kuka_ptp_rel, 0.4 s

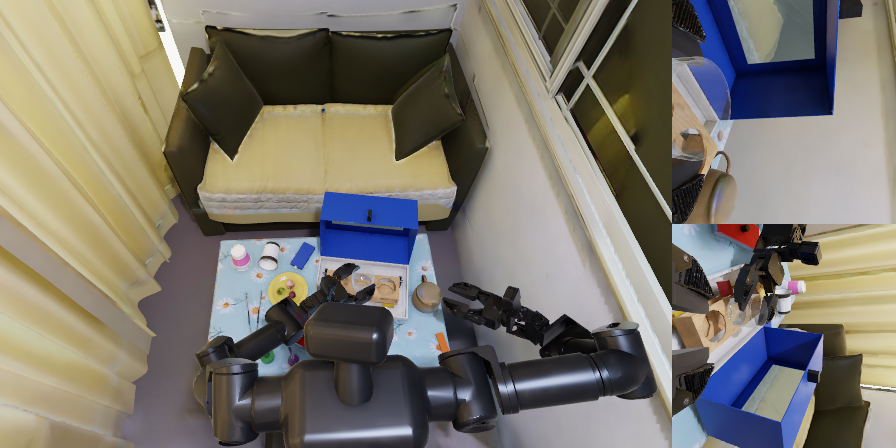R joints 2 -106 62 -107 -66 -54 24, 331 -328 247, 56 75 -34, 80 -60 0, 31. L joints -28 28 -67 -80 36 -14 -7, 467 -101 122, 54 -83 -14, -84 -55 4, 75. Camera -143 45 1392, 54 -3 -84, -5 -100 1

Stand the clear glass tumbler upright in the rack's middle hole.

R: GRIP(31.9)
L: PTP_REL {A1 0.31, A2 -1.08, A3 -0.05, A4 2.68, A5 -0.42, A6 -1.61, A7 -0.79}
L: GRIP(62.1)
